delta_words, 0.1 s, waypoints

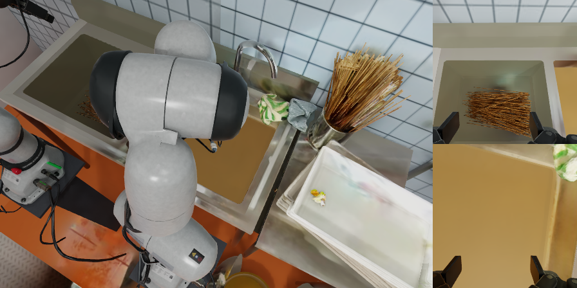R -8 892 523, 35 93 -13, 86 -38 -35, 89. L -533 557 715, 24 88 41, 88 -2 -48, 90. Camera 1208, 0 90 45, 100 0 0

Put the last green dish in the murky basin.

R left 2 up 3 tipleft 1 open 1
